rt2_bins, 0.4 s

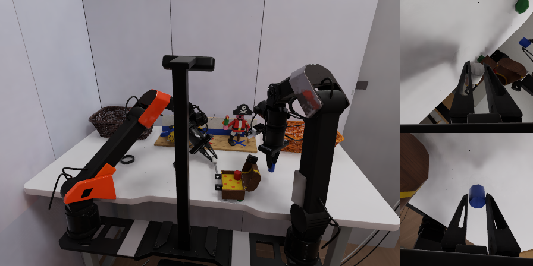R 214 -257 73, 3 -3 -100, 77 -64 4, 21. L 297 -51 33, -41 -71 -58, 17 -68 71, 15. Camera -556 -117 520, 90 13 -41, 14 -99 1

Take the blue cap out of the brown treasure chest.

0 128 127 113 129 129 127 255 128 128 128 128 128 128 255
